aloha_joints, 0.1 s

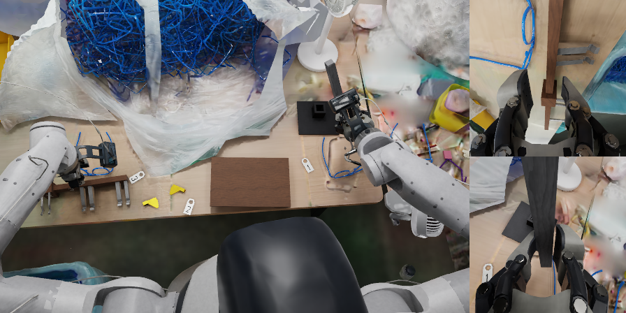R joints -141 26 132 -118 -2 24 25, 534 -236 181, 82 22 -53, 40 -88 25, 21. L joints 119 16 -100 -100 27 -57 -49, 352 492 100, 3 8 -100, -97 -25 -5, 37. Camera 45 54 1144, 34 0 -94, 2 -100 0
[2.069, 0.277, -1.752, -1.746, 0.466, -0.997, -0.855, 0.29, -2.454, 0.446, 2.308, -2.066, -0.030, 0.427, 0.437, 0.17]

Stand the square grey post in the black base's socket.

[2.118, 0.408, -1.681, -1.709, 0.535, -1.000, -0.792, 0.29, -2.584, 0.493, 2.367, -2.049, 0.050, 0.581, 0.252, 0.00]
